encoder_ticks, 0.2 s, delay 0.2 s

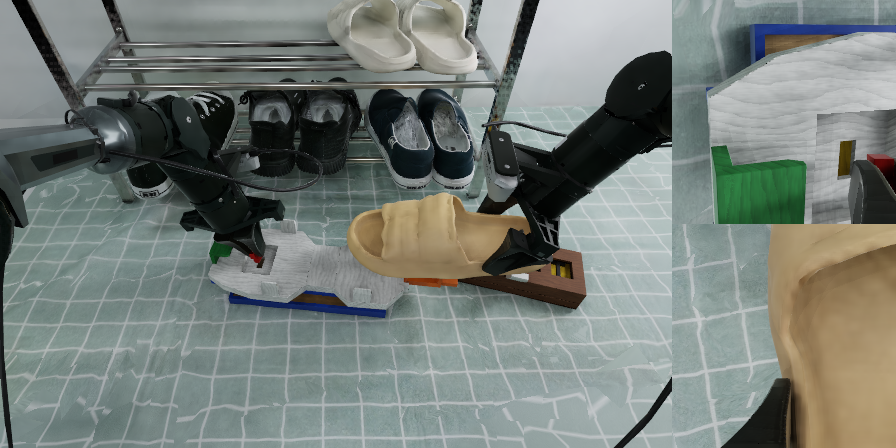R joints 8 101 -77 30 66 -85, 348 -159 137, 6 42 -91, 99 -15 0, 83. L joints -9 110 -81 -23 56 3, 391 150 75, 7 -29 -95, -14 -95 28, 8. Camera 2 35 527, 69 0 -72, -1 -100 0
2140,3194,1170,2386,2798,1075,83,1941,3295,1123,1789,2683,2086,8

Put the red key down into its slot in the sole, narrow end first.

2140,3194,1170,2386,2798,1075,60,1941,3311,1126,1785,2672,2092,0
